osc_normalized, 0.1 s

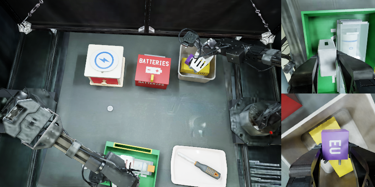R 249 -216 66, 18 22 -96, 81 -58 3, 42. L -239 78 56, 4 23 -97, 99 -13 1, 27. Camera -182 12 923, 30 0 -95, 4 -100 1

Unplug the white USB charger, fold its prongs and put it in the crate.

[0.004, 0.000, -0.017, 0.000, 0.000, 0.000, 0.19, -0.001, 0.002, -0.001, 0.000, 0.000, 0.000, 0.59]
